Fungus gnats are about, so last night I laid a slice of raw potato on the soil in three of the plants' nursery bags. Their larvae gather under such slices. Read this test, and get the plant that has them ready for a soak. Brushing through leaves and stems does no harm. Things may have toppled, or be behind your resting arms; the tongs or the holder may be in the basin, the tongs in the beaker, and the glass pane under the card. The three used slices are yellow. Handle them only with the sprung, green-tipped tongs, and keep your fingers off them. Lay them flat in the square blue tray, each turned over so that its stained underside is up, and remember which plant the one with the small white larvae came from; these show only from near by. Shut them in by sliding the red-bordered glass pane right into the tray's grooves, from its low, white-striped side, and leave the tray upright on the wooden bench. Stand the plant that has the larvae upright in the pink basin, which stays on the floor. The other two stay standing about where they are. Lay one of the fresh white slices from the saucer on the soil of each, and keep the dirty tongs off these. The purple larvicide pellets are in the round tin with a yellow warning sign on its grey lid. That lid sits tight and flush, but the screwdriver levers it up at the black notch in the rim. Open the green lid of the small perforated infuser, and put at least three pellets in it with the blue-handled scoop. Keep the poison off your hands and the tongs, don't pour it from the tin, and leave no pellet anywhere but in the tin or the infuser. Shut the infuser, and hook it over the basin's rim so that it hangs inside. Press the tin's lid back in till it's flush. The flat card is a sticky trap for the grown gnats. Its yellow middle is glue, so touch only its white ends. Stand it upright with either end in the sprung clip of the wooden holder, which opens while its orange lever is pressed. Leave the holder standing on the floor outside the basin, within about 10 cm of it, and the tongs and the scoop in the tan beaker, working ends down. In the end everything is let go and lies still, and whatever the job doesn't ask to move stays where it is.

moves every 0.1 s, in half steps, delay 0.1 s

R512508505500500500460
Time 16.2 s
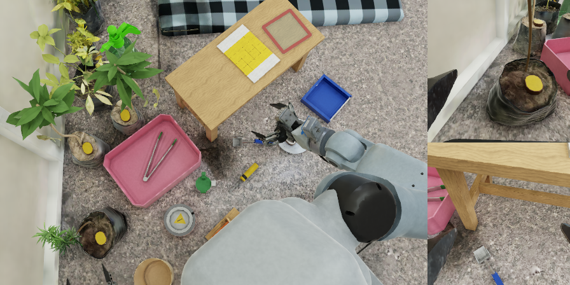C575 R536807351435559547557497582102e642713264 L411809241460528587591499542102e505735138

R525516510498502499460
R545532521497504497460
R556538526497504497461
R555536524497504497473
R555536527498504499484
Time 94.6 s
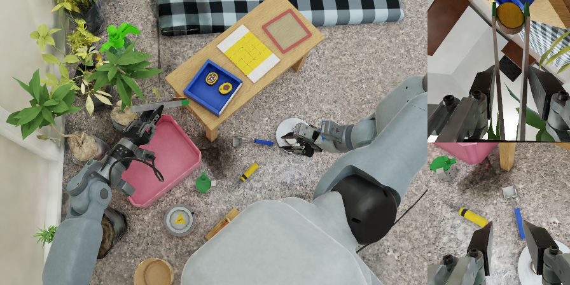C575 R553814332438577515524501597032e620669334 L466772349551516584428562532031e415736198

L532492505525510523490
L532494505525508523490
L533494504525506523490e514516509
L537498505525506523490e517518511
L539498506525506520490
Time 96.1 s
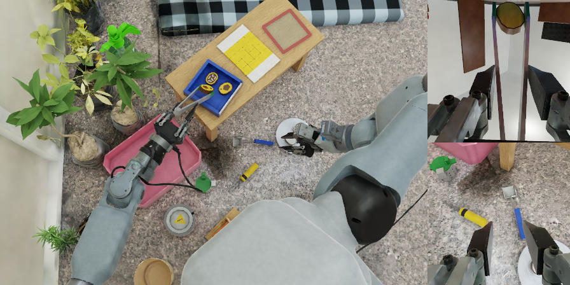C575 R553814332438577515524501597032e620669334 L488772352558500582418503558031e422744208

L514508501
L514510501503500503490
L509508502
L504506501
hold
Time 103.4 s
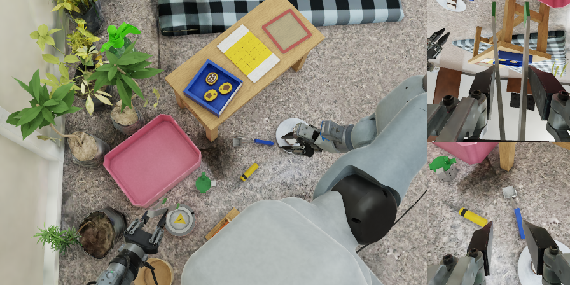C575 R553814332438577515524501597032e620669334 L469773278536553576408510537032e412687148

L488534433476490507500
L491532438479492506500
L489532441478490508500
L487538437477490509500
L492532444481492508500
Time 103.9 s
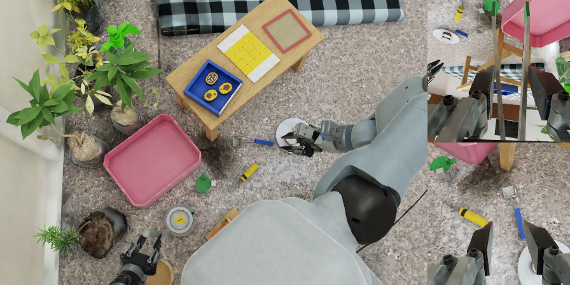C575 R553814332438577515524501597032e620669334 L464781262525569568404509526032e414676145

L490536443481490508500
L487540440478488508500
L492538444479490506500
L496532455485492506500
L495528462486492504500
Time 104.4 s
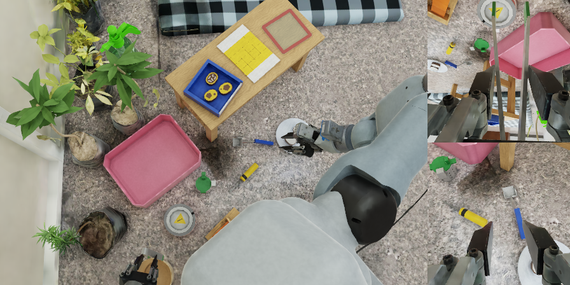C575 R553814332438577515524501597032e620669334 L460790249513581557401505516032e415673145

L498526467486494504500
L499520476492496504500
L501516480493496502500
L500514484493498502500
L500512487
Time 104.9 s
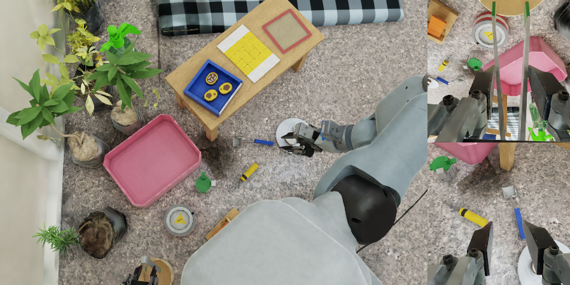C575 R553814332438577515524501597032e620669334 L458796242507587549401502510032e414675145

L499510489496498502500
L496512486496496502500
L500512487496496502500
L500512487496498502500
L502510491
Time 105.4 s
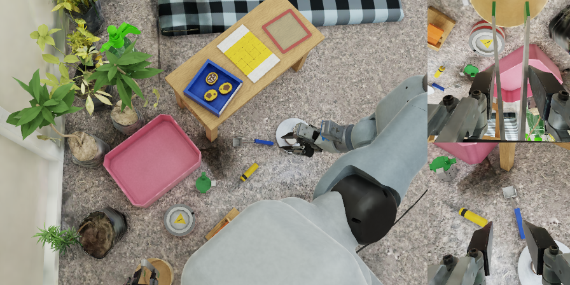C575 R553814332438577515524501597032e620669334 L458798240505588547400501508032e414676145

L501506496
L500504497
L500504497
L500504497
hold
hold
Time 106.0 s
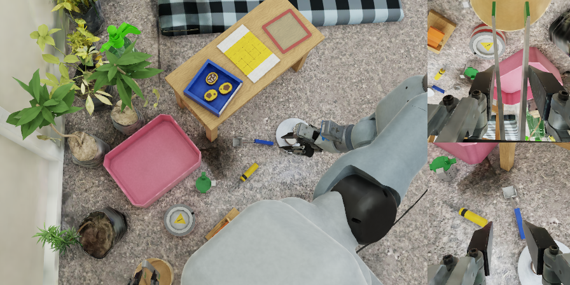C575 R553814332438577515524501597032e620669334 L458799239504588546400501508032e414677145

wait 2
L500512500
L500526500
L498550499
L498568499
L497558497
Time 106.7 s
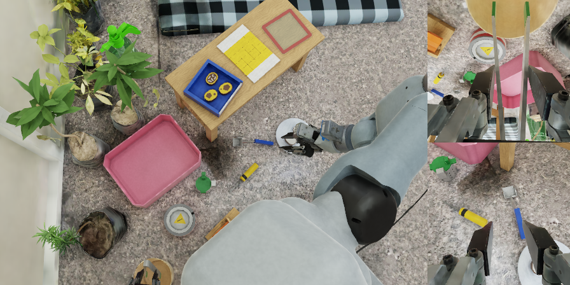C575 R553814332438577515524501597032e620669334 L458805240505588547400501508032e413683146

L495558496
L497566497
L498566496
L498560496
L498552499
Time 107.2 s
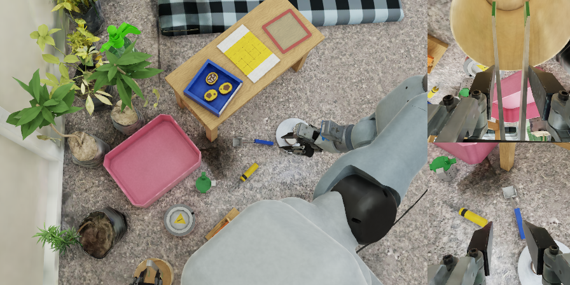C575 R553814332438577515524501597032e620669334 L458821239504588546400501508032e413696148

L500546497
L500536497
L501528498
L503524500
L503520500
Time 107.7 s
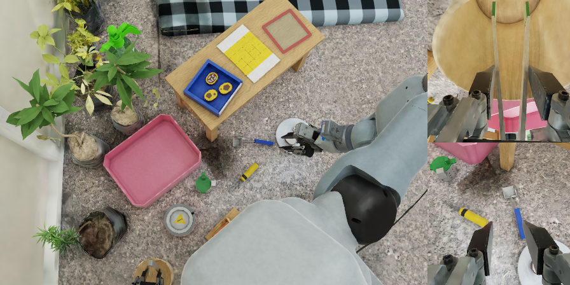C575 R553814332438577515524501597032e620669334 L458830239504589546400500508032e414703150

L500516500
L500514500
L502510501
L503510500
L503512500
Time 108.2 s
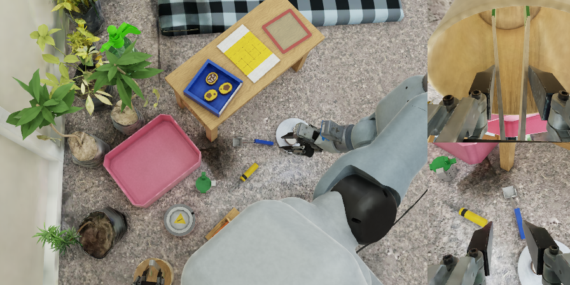C575 R553814332438577515524501597032e620669334 L458834239504589546400500508032e415706150

L503508500
Le508504494
Le506502492
hold
hold
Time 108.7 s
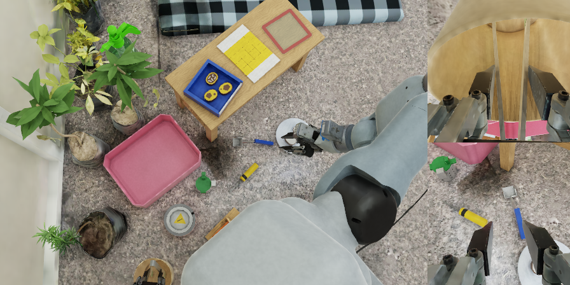C575 R553814332438577515524501597032e620669334 L458835239504589546400501508032e416707150

hold
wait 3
L499500502500500500516
L500500500500500500516
L500500500500500500510
hold
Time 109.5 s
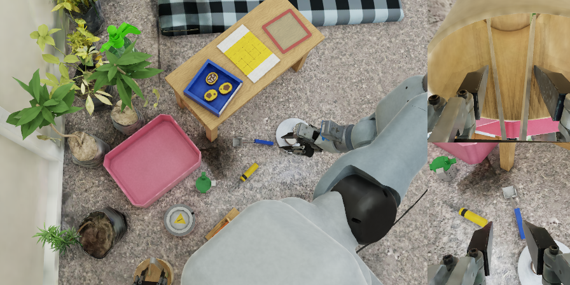C575 R553814332438577515524501597032e620669334 L458835239504589546400501508047e416707150

hold
hold
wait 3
L499490494
L499480489
L498452480
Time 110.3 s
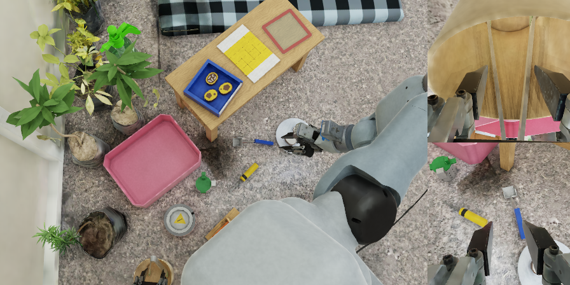C575 R553814332438577515524501597032e620669334 L458834238504589546400501508047e416705149

L499428476
L500420482500494497500
L500422490499490494500
L493448502500482490500
L488472508502474488500
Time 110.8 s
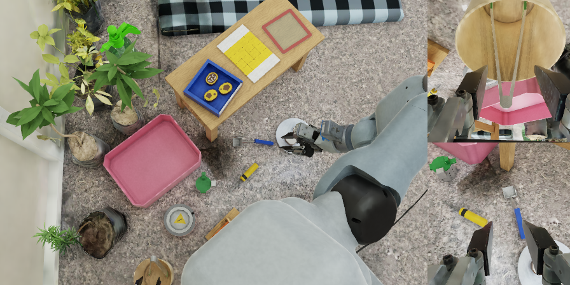C575 R553814332438577515524501597032e620669334 L457818234504589546400504502047e414690147

L481488513502470488500
L481494513500468487500
L480496515500468487500
L479498513501468486500
L479498513501468486500
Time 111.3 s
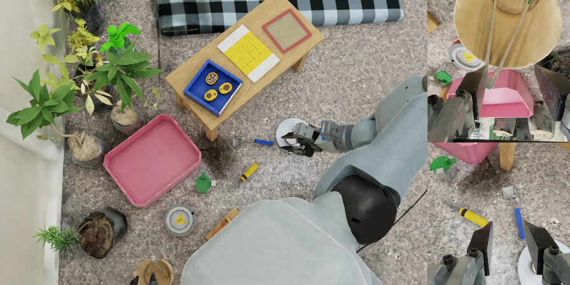C575 R553814332438577515524501597032e620669334 L453816237503588547406518472047e414688146

L477500512500468487500
L477500512500468487500
L477500512500468487500
L479500513501468486500
L480500515501468486500
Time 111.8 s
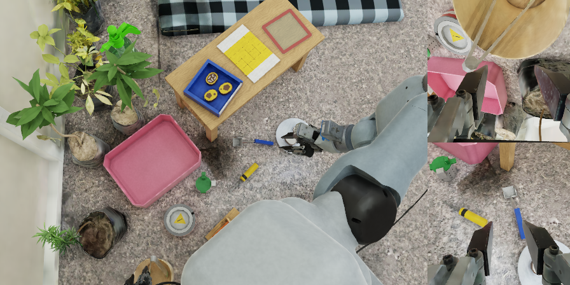C575 R553814332438577515524501597032e620669334 L448816239501588548421530446047e414688146

L479502513501468486500
L480500515501468486500
L479500513501468486500
L480500515503468487500
L479502513503468487500
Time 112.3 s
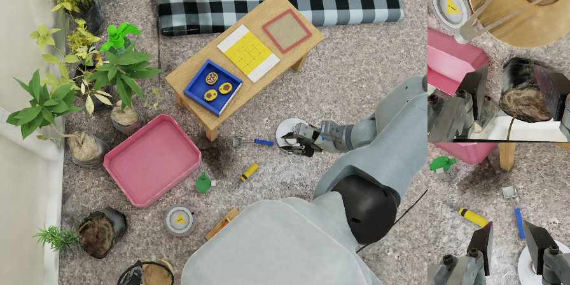C575 R553814332438577515524501597032e620669334 L444816242498587549445540427047e413689147

L481502513503468484500
L480502512501472486500
L480502512502476488500
L484502510502480491500
L485502509502480491500
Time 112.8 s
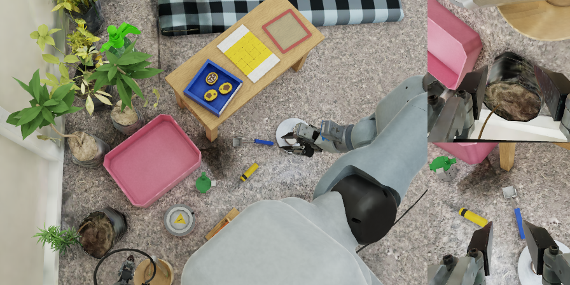C575 R553814332438577515524501597032e620669334 L440817244498587549467546417047e413690147

L487502510502478491500
L485502509502478491500
L492500506501488496500
L494500501
hold
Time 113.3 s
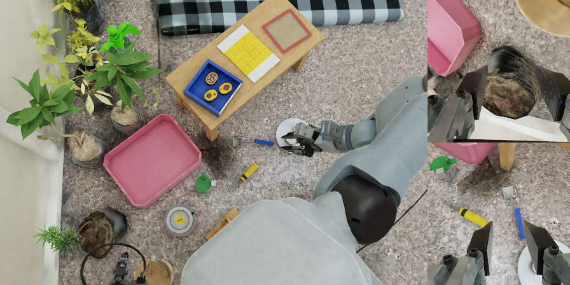C575 R553814332438577515524501597032e620669334 L438817246496587550483549414047e414691147

hold
L493502505501486493540
L485504509501474486540
L481504513503470484540
L477504512503468487525
